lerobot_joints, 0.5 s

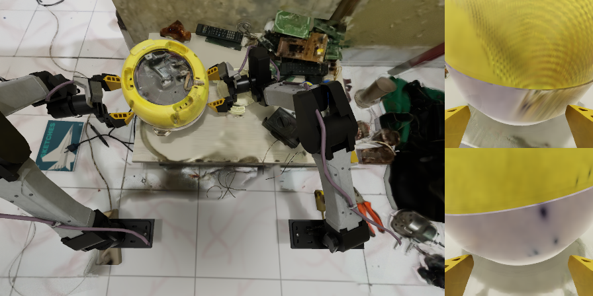R joints 22 150 99 26 -77 -26, 450 44 62, -17 98 -9, 98 18 3, 93. L joints 21 125 81 -64 77 114, 391 288 112, 29 -93 -22, -96 -27 -9, 94. Camera 91 -4 644, 27 0 -96, 0 -100 0
{"right_j1.pos": 21.5, "right_j2.pos": 150.3, "right_j3.pos": 98.6, "right_j4.pos": 26.4, "right_j5.pos": -77.3, "right_j6.pos": -26.4, "right_grip.pos": 99, "left_j1.pos": 21.0, "left_j2.pos": 125.2, "left_j3.pos": 81.2, "left_j4.pos": -63.8, "left_j5.pos": 76.9, "left_j6.pos": 113.6, "left_grip.pos": 100}

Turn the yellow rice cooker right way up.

{"right_j1.pos": 21.4, "right_j2.pos": 150.3, "right_j3.pos": 98.8, "right_j4.pos": 26.5, "right_j5.pos": -77.4, "right_j6.pos": -25.1, "right_grip.pos": 100, "left_j1.pos": 21.3, "left_j2.pos": 124.8, "left_j3.pos": 81.1, "left_j4.pos": -63.0, "left_j5.pos": 76.8, "left_j6.pos": 112.9, "left_grip.pos": 100}
